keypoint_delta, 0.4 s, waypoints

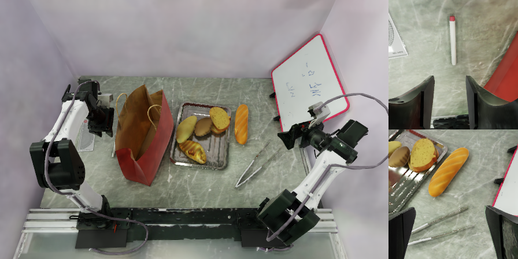R 370 718 436, -43 35 83, 89 1 46, 84. L -343 851 485, 4 97 24, 100 -4 -4, 39. Camera 971, 2 86 51, 100 -3 0

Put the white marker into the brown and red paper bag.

R500500500496499498504499502 L508524495495505492486501490
